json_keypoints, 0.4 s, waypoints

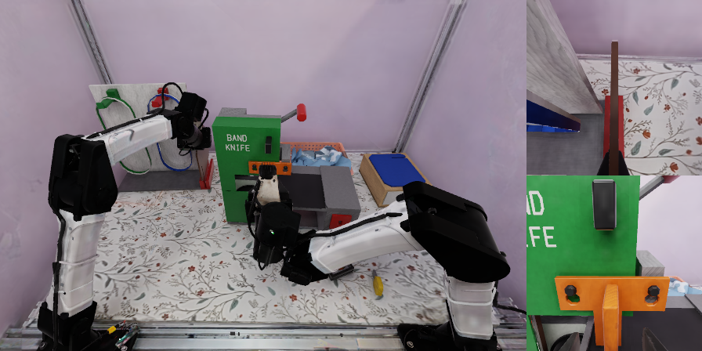R 285 -4 234, 100 -2 6, -2 -100 4, 46. L 562 230 177, 72 3 -69, 4 -100 -1, 5. Camera -174 6 647, 77 1 -64, 0 -100 -1
{"right": {"points": [165.5, -1.7, 227.0, 286.0, 28.8, 233.2, 284.4, -37.3, 235.8]}, "left": {"points": [476.0, 225.8, 260.8, 562.7, 217.2, 177.4, 561.8, 242.2, 177.5]}}

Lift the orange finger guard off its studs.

{"right": {"points": [177.6, -0.8, 228.3, 298.7, 25.0, 235.8, 295.8, -37.4, 237.2]}, "left": {"points": [475.1, 227.9, 253.9, 562.6, 219.7, 171.6, 561.9, 239.7, 171.4]}}
